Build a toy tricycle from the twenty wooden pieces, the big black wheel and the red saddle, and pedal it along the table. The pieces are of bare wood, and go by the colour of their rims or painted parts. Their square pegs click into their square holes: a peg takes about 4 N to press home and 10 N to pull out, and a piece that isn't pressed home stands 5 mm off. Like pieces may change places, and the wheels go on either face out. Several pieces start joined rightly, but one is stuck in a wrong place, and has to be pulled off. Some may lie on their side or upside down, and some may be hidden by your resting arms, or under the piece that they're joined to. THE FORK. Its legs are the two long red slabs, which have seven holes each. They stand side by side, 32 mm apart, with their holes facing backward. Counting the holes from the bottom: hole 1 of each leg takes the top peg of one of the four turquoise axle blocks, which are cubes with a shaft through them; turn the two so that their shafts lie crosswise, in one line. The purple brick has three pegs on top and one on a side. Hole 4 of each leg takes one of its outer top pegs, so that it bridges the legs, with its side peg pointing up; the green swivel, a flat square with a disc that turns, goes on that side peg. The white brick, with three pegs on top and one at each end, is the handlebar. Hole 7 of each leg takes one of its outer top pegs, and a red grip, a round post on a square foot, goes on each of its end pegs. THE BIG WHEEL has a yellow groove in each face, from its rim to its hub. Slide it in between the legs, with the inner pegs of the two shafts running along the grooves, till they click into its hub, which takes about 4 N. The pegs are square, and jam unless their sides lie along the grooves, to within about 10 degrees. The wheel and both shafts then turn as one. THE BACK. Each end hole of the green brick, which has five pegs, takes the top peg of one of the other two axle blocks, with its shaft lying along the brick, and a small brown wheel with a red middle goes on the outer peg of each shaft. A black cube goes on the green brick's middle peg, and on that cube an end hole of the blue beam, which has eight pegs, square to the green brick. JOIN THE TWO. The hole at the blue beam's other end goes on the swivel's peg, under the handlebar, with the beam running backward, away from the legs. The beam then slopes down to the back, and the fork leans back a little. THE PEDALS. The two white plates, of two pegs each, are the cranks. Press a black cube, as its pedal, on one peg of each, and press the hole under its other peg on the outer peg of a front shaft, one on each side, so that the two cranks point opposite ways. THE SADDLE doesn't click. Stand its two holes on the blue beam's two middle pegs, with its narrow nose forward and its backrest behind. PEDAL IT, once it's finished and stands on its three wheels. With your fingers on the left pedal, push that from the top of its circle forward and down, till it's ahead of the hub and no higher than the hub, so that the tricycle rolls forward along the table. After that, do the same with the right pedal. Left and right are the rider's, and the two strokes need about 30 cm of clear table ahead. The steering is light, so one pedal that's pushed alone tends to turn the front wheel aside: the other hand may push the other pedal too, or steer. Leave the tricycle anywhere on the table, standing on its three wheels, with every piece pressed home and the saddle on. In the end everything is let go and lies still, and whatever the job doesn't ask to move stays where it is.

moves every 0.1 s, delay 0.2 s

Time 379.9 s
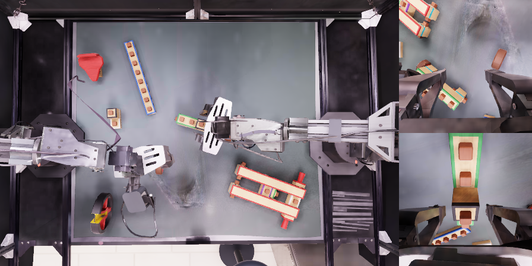C588 R502692260464593511528500596053 L479675231543589488589460523053

L494511496509517499500
L494511497510517499500
L494511496510517500500
L494511496509517500500
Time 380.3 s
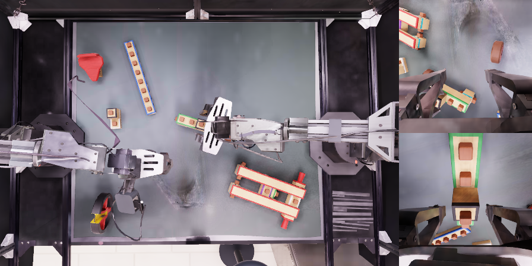C588 R502692260464593511528500596053 L477678231543590489590457498053

L494512497509518500500
L496510498506511501500
L497508498503504501500
L498507498
